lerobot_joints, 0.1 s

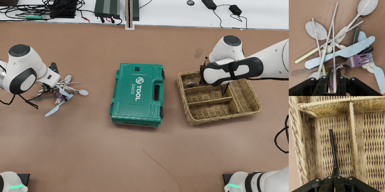R joints 8 22 5 -129 -7 154 103, 536 -373 40, 0 -2 -100, -99 -14 0, 2. L joints -1 19 -10 -145 14 166 43, 468 448 30, -1 0 -100, -90 -44 1, 17. Camera -2 2 903, 45 -5 -89, 0 -100 6
{"right_j1.pos": 7.9, "right_j2.pos": 22.2, "right_j3.pos": 4.6, "right_j4.pos": -129.0, "right_j5.pos": -7.0, "right_j6.pos": 154.0, "right_j7.pos": 102.9, "right_grip.pos": 3, "left_j1.pos": -0.7, "left_j2.pos": 18.6, "left_j3.pos": -9.8, "left_j4.pos": -145.1, "left_j5.pos": 14.2, "left_j6.pos": 165.5, "left_j7.pos": 43.3, "left_grip.pos": 19}

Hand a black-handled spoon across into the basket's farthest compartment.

{"right_j1.pos": 7.9, "right_j2.pos": 22.4, "right_j3.pos": 4.6, "right_j4.pos": -128.8, "right_j5.pos": -7.0, "right_j6.pos": 153.9, "right_j7.pos": 102.9, "right_grip.pos": 0, "left_j1.pos": -0.7, "left_j2.pos": 19.0, "left_j3.pos": -9.8, "left_j4.pos": -144.8, "left_j5.pos": 14.3, "left_j6.pos": 165.8, "left_j7.pos": 43.3, "left_grip.pos": 19}
